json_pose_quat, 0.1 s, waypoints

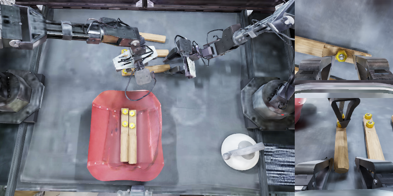R 145 -92 22, -11 84 -53, 99 12 -1, 40. L 123 27 32, -3 1 -100, -39 92 2, 31. Camera -246 -27 831, 30 1 -95, 3 -100 0
{"right": {"position": [0.145, -0.092, 0.022], "rotation": [0.368, -0.582, -0.651, -0.319], "gripper": 0.040}, "left": {"position": [0.123, 0.027, 0.032], "rotation": [0.014, 0.197, -0.980, -0.007], "gripper": 0.031}}

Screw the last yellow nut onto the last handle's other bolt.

{"right": {"rotation": [0.365, -0.582, -0.654, -0.316], "gripper": 0.039}, "left": {"position": [0.125, 0.026, 0.038], "rotation": [0.014, 0.520, -0.854, 0.004], "gripper": 0.032}}
